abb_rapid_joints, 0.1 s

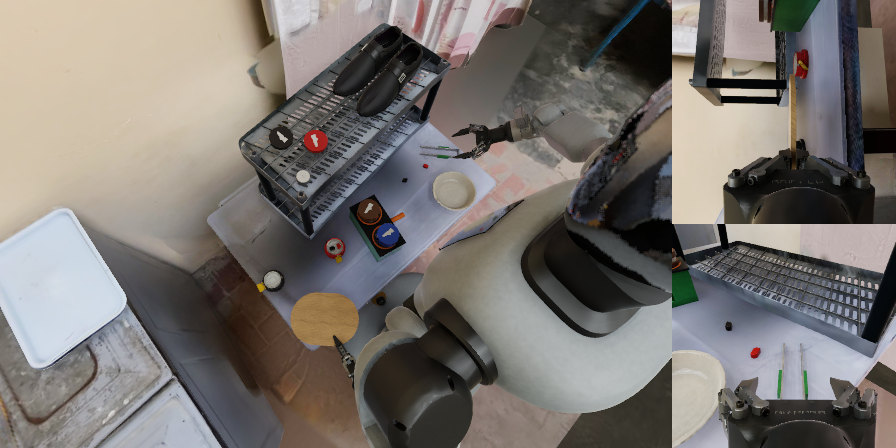R joints -69 42 24 42 23 28 -66, 359 -488 50, 55 60 -58, 74 -68 0, 86. L joints 119 -68 -6 -68 65 12 -71, 104 244 71, 98 -13 -13, -13 1 -99, 6. Camera 88 256 1091, 27 -21 -94, -62 -79 0
T_ROB_R: MoveAbsJ [-69.3,41.7,24.0,41.9,23.2,27.7,-65.7], vmax, fine, tool0;
T_ROB_R: g_MoveTo 86.2;
T_ROB_L: MoveAbsJ [118.6,-68.2,-6.3,-68.4,64.5,11.8,-71.5], vmax, fine, tool0;
T_ROB_L: g_MoveTo 5.9;

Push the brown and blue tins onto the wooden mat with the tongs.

T_ROB_R: g_MoveTo 85.7;
T_ROB_L: MoveAbsJ [119.8,-66.1,-6.1,-71.7,65.4,11.8,-70.8], vmax, fine, tool0;
T_ROB_L: g_MoveTo 0.0;
